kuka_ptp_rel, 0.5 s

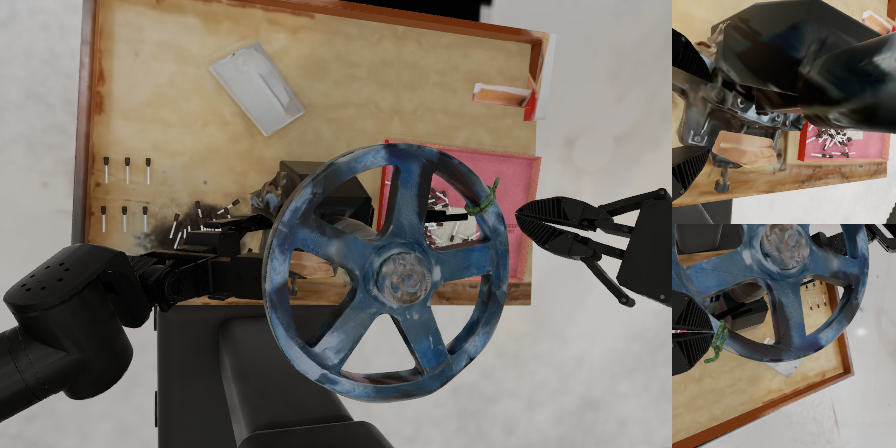R joints -124 -51 74 -110 -62 87 65, 405 -136 448, 14 47 -87, 96 -29 0, 0. L joints -86 70 -101 -134 57 33 -24, 324 68 109, 4 -69 -72, -100 -6 0, 53. Camera 460 204 905, -12 -29 -95, 3 -96 29

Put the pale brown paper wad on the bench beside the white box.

R: PTP_REL {A1 -6.02, A2 4.56, A3 6.91, A4 2.74, A5 -6.33, A6 -2.90, A7 -2.86}
L: PTP_REL {A1 0.87, A2 1.80, A3 -0.42, A4 -3.37, A5 -1.65, A6 -0.92, A7 -0.28}
L: GRIP(54.3)
